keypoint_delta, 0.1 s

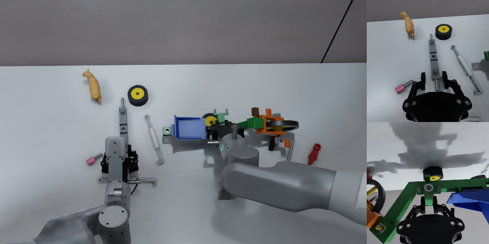R 96 960 462, -7 71 71, -100 -4 -6, 16. L -158 1007 410, -8 48 88, 100 3 7, 36. Camera 1052, 0 90 44, 100 0 0

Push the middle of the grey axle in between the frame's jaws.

R500500500485500499516501501 L505503507494502497503504496
